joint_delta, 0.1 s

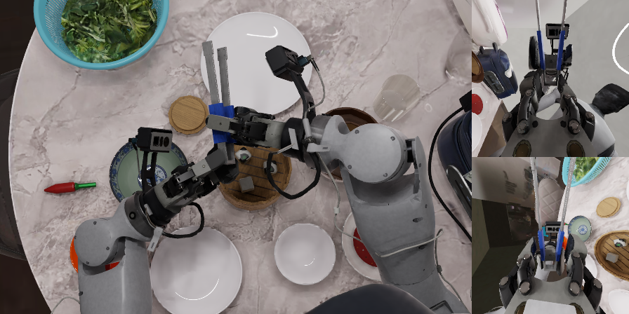R joints -77 -94 90 -125 -42 33 73, 455 -76 299, 67 64 -38, -3 -50 -87, 60. L joints 64 -88 -69 -66 -37 -14 -75, 406 -53 290, 6 -89 45, 6 45 89, 27. Camera 225 19 1153, 20 -10 -98, -46 -89 0

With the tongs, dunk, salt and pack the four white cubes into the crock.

R484517523456509511532501 L500500500500500500500483
